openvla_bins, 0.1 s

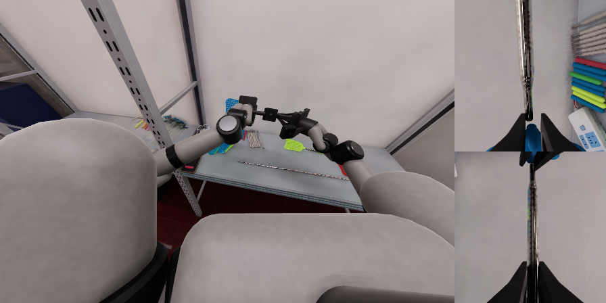R 214 -146 522, -63 -51 59, 1 -76 -65, 8. L 98 -167 546, 34 -22 91, -15 95 29, 11. Base. Camera 530, -1 -70 -72

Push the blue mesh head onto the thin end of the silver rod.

128 128 128 128 128 128 0 128 128 128 128 128 128 0 128 128 128
